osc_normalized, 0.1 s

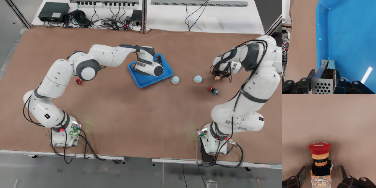R 477 -644 13, 0 -1 -100, -19 -98 1, 63. L 541 -25 73, 68 24 -69, -62 -31 -72, 39. Camera -307 -29 1182, 45 2 -89, 5 -100 0

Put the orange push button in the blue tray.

[0.000, 0.000, 0.000, 0.000, 0.000, 0.000, -0.50, 0.000, 0.000, -0.003, -0.004, 0.000, -0.005, 0.99]
